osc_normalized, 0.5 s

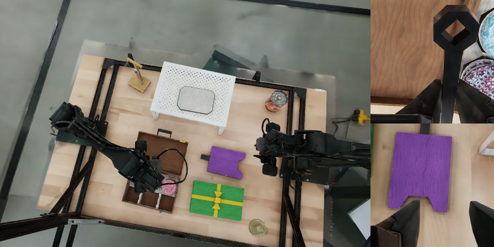R -1 -244 218, 0 46 -89, 100 0 0, 34. L -118 173 138, 13 -3 -99, -98 -17 -12, 9. Camera -198 -5 1147, 27 4 -96, 16 -99 0

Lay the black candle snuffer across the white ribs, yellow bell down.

[0.000, 0.000, 0.000, 0.000, 0.000, 0.000, 0.15, -0.394, -0.183, -0.161, 0.269, 0.179, -0.208, 1.00]
